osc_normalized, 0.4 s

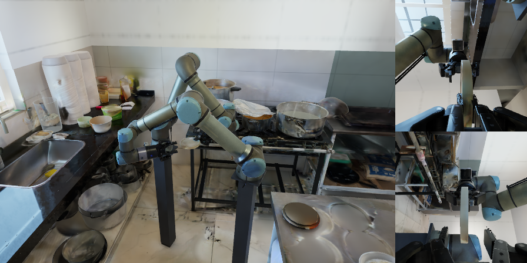R -150 93 200, 77 -64 0, 0 -1 100, 53. L -25 21 203, -90 43 -6, 4 -4 -100, 12. Camera -1238 -620 947, 79 42 -45, 46 -89 0

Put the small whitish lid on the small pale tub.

[-0.292, -0.534, 0.009, 0.194, 0.047, 0.085, -0.20, 0.319, 0.306, -0.061, -0.584, -0.337, -0.098, 1.00]
